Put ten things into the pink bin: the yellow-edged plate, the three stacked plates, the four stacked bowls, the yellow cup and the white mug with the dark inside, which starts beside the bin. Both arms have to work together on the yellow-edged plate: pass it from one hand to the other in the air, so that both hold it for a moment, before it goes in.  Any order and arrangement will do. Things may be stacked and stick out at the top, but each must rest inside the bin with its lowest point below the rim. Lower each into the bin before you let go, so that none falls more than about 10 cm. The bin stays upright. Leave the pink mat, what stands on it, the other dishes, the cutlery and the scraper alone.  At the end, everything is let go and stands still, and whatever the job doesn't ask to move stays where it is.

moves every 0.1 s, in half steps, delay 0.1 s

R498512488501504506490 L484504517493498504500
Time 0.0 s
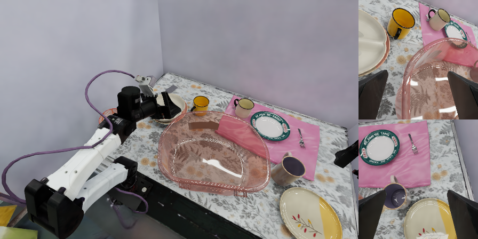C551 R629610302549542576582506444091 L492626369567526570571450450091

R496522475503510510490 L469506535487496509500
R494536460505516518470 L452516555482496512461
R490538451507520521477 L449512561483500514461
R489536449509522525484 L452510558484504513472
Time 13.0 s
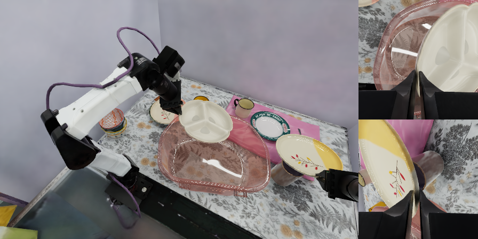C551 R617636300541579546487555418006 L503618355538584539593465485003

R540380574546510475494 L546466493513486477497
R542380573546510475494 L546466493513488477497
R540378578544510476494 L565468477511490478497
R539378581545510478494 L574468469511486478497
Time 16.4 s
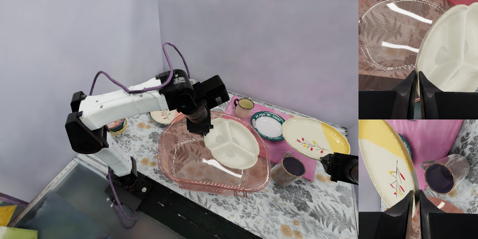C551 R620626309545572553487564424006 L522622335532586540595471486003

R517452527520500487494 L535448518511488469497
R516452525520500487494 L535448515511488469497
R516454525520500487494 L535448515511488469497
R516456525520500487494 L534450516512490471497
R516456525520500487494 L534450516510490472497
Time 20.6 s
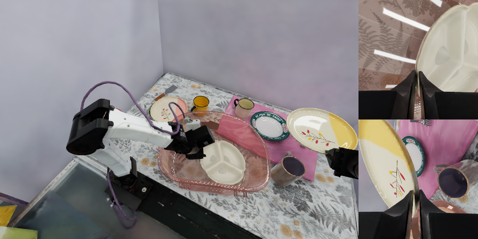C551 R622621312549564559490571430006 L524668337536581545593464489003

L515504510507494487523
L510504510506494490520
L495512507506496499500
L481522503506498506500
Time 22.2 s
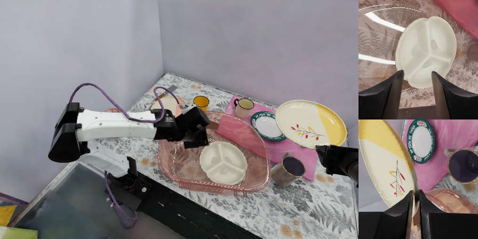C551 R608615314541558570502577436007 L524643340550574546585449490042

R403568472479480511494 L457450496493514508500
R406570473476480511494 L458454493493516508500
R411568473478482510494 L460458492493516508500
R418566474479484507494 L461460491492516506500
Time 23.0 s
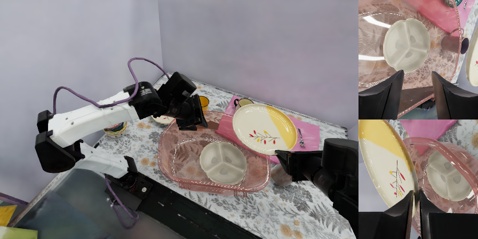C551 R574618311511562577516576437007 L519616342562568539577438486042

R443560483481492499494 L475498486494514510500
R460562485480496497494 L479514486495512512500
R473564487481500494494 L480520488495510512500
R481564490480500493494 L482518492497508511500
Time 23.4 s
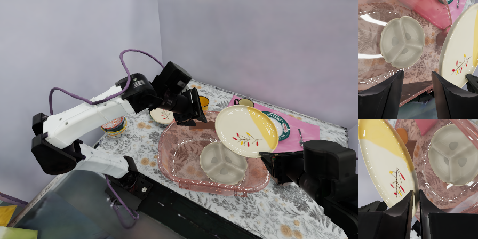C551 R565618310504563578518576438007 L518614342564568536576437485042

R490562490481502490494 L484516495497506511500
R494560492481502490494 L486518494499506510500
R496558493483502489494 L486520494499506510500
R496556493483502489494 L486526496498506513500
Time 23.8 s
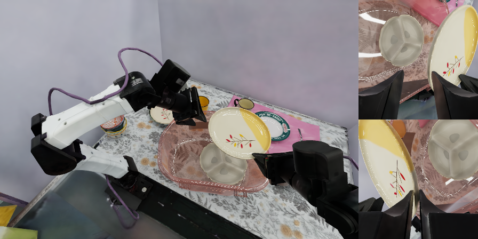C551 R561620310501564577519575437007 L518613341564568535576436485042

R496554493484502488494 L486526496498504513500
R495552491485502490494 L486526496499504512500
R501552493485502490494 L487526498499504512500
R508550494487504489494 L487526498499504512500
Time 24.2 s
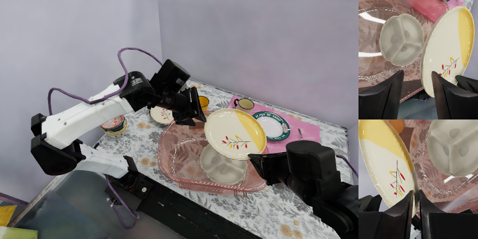C551 R558620310499565576520575437007 L518613341564568535576436485042

R513550495486506487494 L487526498499504512500
R513550495486506487494 L487526498499504512500
R513550495486504487494 L487526498499504512500
R512550493486504487494 L487524498499504510500
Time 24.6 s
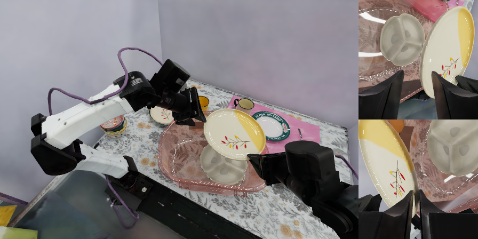C551 R558621310499565576519575437007 L517613341564569535576437484042

R512548493487504489494 L490522499498502508500
R512548493487504489494 L495520498497502506500
R512548493487504489494 L496518497498502505500
R512548493487504489494 L498516496
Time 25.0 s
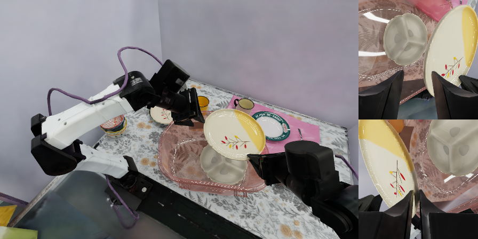C551 R558621310499565576519575437007 L517614341563570535577439484042

R512548493487504489494 L498516496
R511544494487504489494 L498516496
R509532495491504491494 L498516496
R507516496494502494494 L498516496
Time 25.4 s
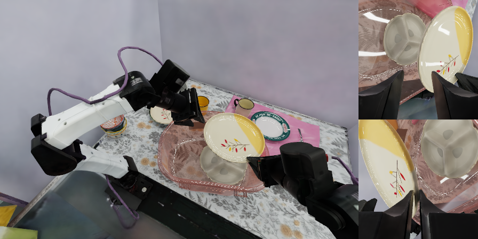C551 R559625310502568573521571433007 L516614341563570535577439483042

R506508494 L498516496
R506506494 L498514496
R506506494 L499510498
R506506494 L499504498
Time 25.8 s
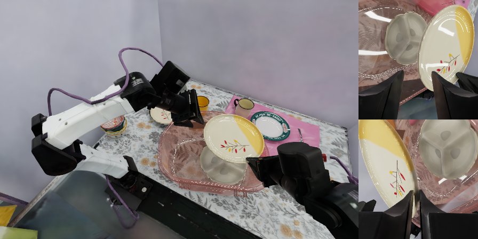C551 R559626310502568573521571433007 L516615341562571534578440484042

R506506494
R504506495
R504506495
R504506495
R503506494
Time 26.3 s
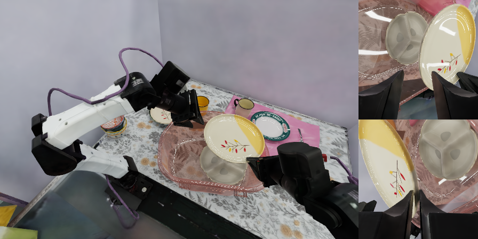C551 R559626310503568573521571433007 L516615341562571534578440484042

R503506494
R503506494
R503506494
R503506494
R502506495
R503504496
hold
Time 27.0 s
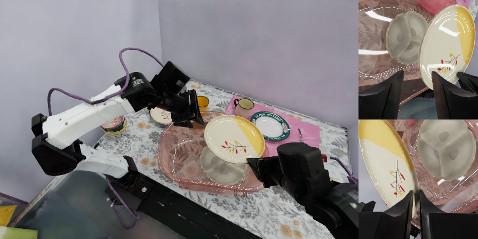C551 R559626309504569573522570432007 L516615341561571534578440484042

hold
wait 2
L513516495497500499500
L526530493
L543550488495498498500
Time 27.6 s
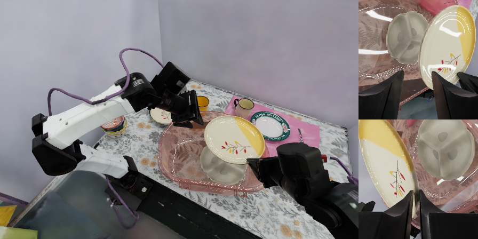C551 R559626309504569572522570432007 L516618340561573532579441483042

L560554488494496494500
L552534499497492490500
L546518509498490488500
L542504514501490486500
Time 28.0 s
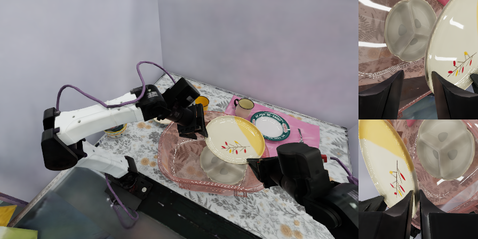C551 R559626309504569572522570432007 L522628336560576527580443483042

L533496514502490487500
L525496512501490490500
L517490514501492493500
L512488514502492492500
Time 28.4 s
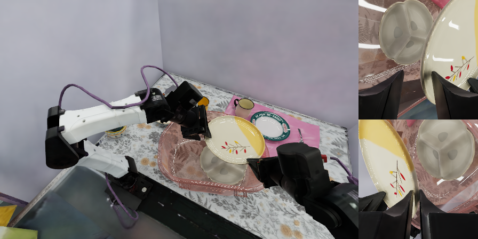C551 R559626309504569572522570432007 L524629336562574528579440484042

L511490512502492495500
L512490509502492495500
L510492510502492495500
L509492513502492495500
L508492511502494495460
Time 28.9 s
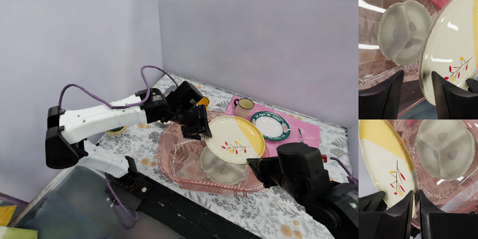C551 R559626309504569572522570432007 L524629337562574528579440485042

L508492511502494495460
L510492510502494495470
L503498510502494499495
L503498510502494499495
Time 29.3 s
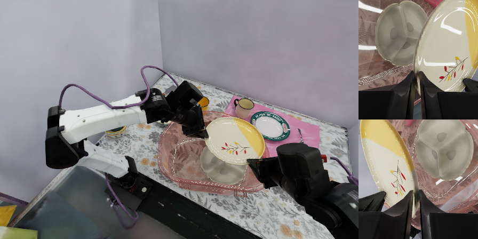C551 R560627309504569572523570432007 L525628336563572528577439485005

L503498510502494499495
L503498510502494499495
L503498510502494499495
L503498510502494499495
L503498510502494499495
R502512495495500498533 L509486509503494494495
R504528486488498495533 L515474510502496487495
R507544476481496490529 L520462507504496482495
R513574461465494482500 L528442501504502473500
R520576448459494479500 L538426498504504466500
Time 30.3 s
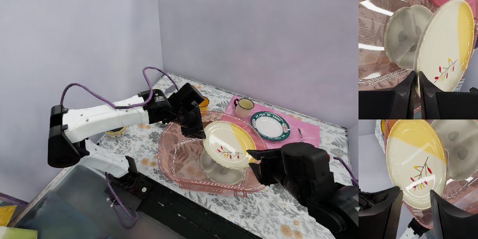C551 R559623311502564577519575437039 L523632338556577532582445488004

R525568441459494479500 L543418500504504461500
R535548422462494480500 L542418498504504461496
R544522408465494482500 L542418498502504462496
R541518412468494483500 L542418498502504462496
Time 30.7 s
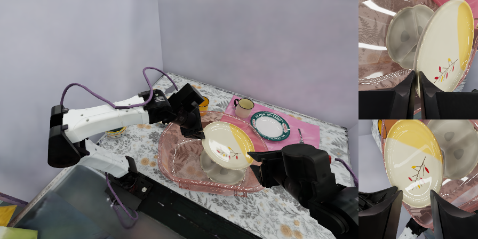C551 R561621308503565576519574436039 L523632338556577532583445488004

R541518412469494485500 L544418497504506461496
R533536414465492485500 L544418497504506461496
R532542417465492485500 L542418498502504462496
R524548426463490486500 L544418497502504462496
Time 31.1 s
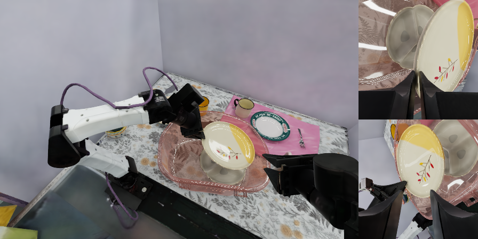C551 R566612301504559580516579441039 L523632338556577532583445488004

R519552433463488486500 L542418498503504464496
R516554437463488486500 L541416496503502464496
R513558443463488486500 L541416496504502466496
R507560449463488486500 L536410494506496469496
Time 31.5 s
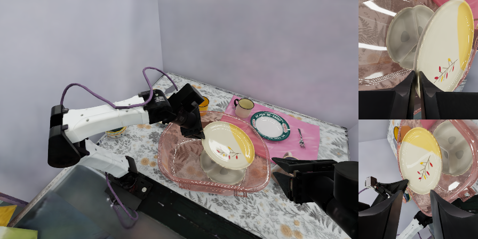C551 R569609297504558581515580442039 L523632339555577533583445489004

R501564456461488487500 L533406494506492474496
R499568460461488487500 L535404493505494472496
R500568462461488487500 L535402497507490471496
R500568462461488487500 L531404499507488471496
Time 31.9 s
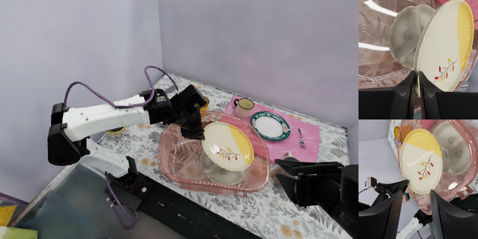C551 R569609296504558582515580442039 L523631336552578535585448489004

R500568462463488486500 L530406500506486474496
R501568463463488486500 L528408501506486474496
R501568463463490486500 L530412502503490471496
R501568463463490486500 L530416502503490471496
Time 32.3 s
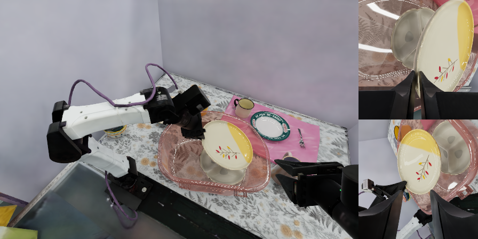C551 R569609296504558581516580442039 L522629336547579540587452491004

R501568463461490487500 L531420504502494470496
R503568464463490486500 L535420502503496467496
R502568462463490486500 L538422502502496465496
R501568463463490486500 L538420500502498465496
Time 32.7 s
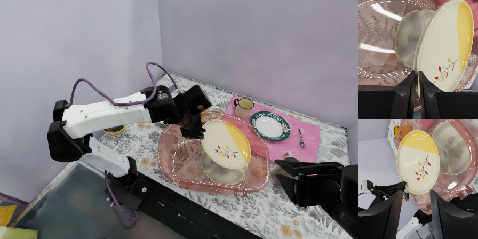C551 R569609296504558581516580442039 L521629336545579541588454493004

R501568463461490487500 L539420502503498464496
R501568463461490487500 L539420502503498464496
R502568465463490486500 L539420502503498464496
R501566463463490486500 L539420502502498465496
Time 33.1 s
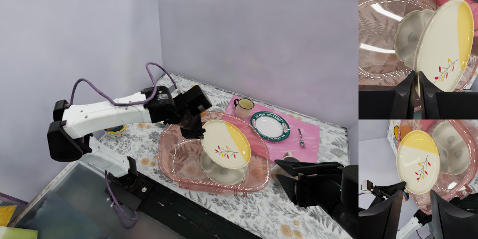C551 R569609296504558581516580442039 L521629336545579541588454493004

R501566463463490486500 L539420502502498465496
R501566463463490486500 L539420502502500465496
R502566465463490486500 L539420502502500462496
R502566465463490486500 L539418502502500462496
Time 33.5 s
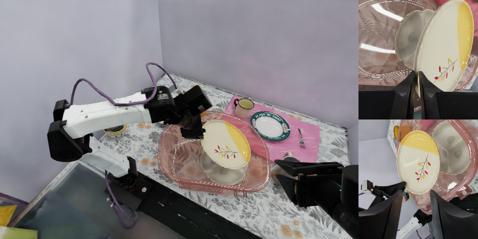C551 R569609296504558581516580442039 L521629336544580541589454494004

R502566465463490486500 L541418501502500462496
R502566465463490486500 L540418499502500462496
R502566465463490486500 L540418499502500462496
R502564465464492488500 L541418501502500462496
R500560466467492488500 L539418502502500462496
R501558468467492490500 L539418502502500462496
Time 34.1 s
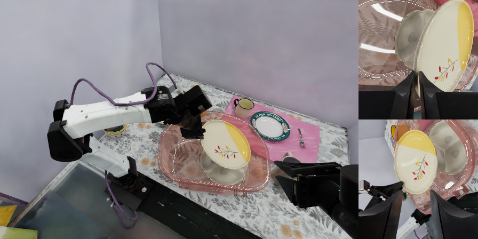C551 R569610295504560580518579441039 L521629336544580541589454494004

R502558470467494490500 L541418501502500462496
R502558470467494490500 L540418499502500462496
R501558468467492490500 L540418499502500462496
R504556469467494490500 L541418501502500462496
R502558470467494490500 L539420502502500462496
R502556470467494490500 L539420502502500462496
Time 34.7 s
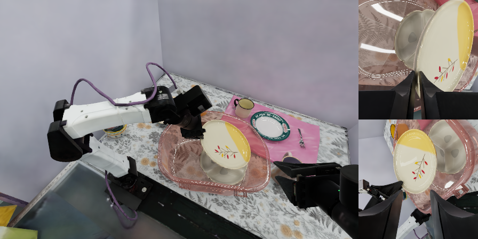C551 R569610295503560580518579441039 L521629336544580541589454494004

R502556470467494490500 L541418501502500462496
R504556469467494490500 L550442496503498460496
R504556469469494489500 L558464494503496455496
R502556470469494489500 L564492493503494451496
R502556470469494489500 L564510493501492447496
R504556469469494489500 L566504496502492444496
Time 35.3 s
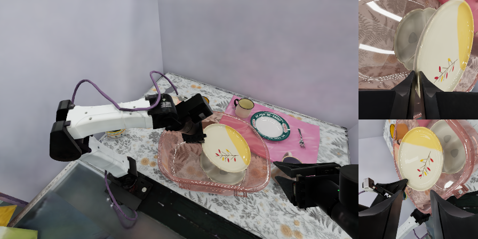C551 R569610295503560580518578440039 L522639334544580541589454494004

R504556470469494489500 L572492502504490439496
R504556470469494489500 L575482505505490434496
R504556469469494489500 L576476507504490432496
R502556470469494489500 L574478506504490436496
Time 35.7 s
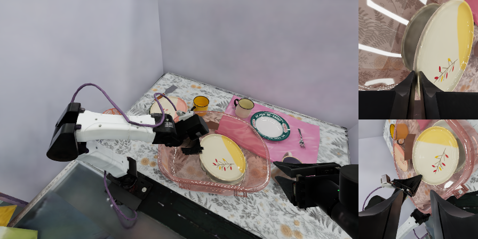C551 R569610295503560580518578440039 L522655333546578543587450497004

R502556470469494489500 L572478507505492438496
R504556469469494489500 L572470507504494444496
R504556470469494489500 L568466509503496451496
R504556470469494489500 L561456508503498460496
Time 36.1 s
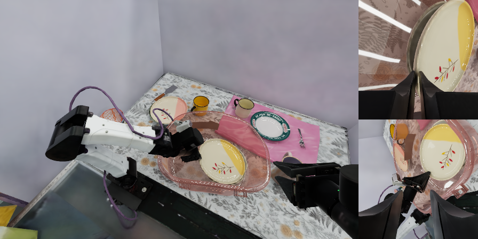C551 R569610295503560580518578440039 L523664333551574545583444499004

R504554469469494489500 L556456506503498464496
R502556470469494489500 L550452505503498467522
R502554470469494489500 L548448504504498469522
R504556470469494489500 L543448504503498471520
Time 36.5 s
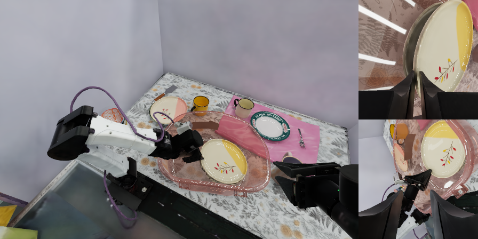C551 R569610295503560580518578440039 L526663334555570546579438499024

R504554470469494489500 L530460502500500479500
R504554470469494489500 L525466500499500482500
R502556470469494489500 L525466500500502484500
R502556470467494490500 L524466498500502484500
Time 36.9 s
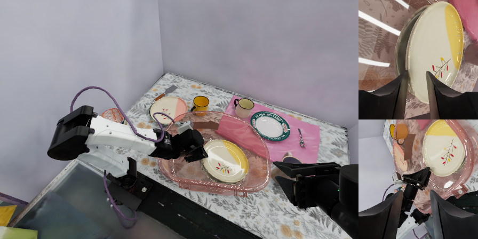C551 R569611295503560580519578440039 L527662334556568546577437499025

R509564466461492487500 L511460499500502487500
R519572463455490483500 L495454498500504491500
R536584462447486477500 L485430510503510496500
R548594463439480471500 L477408521505516502500
R536588462444478476500 L485414522505518504500
R533584469447472477505 L493420522506526511500
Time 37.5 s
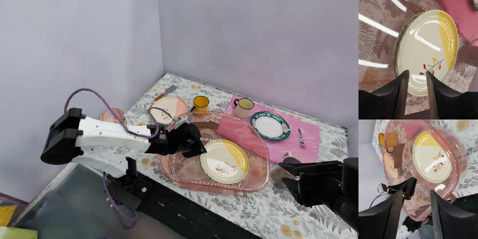C551 R578616296512569572524568431039 L525652338558565548576435497025

R533580473452468478505 L496432518505532518500
R546578480455470476500 L498426526507536521500
R533570480461474482500 L501440515506530515500
R531570490464472483500 L502444512506534515500
